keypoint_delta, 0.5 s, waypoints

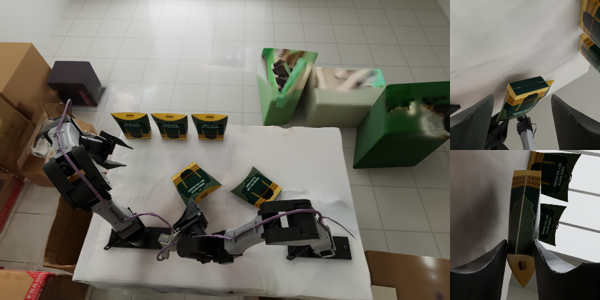R -122 879 304, -52 28 81, -19 -96 21, 29. L -368 832 473, 45 84 29, 36 -47 81, 63. Camera 959, -1 86 51, 100 1 0

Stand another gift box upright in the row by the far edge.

R501493503499494502502504501 L500496499503492510501501505
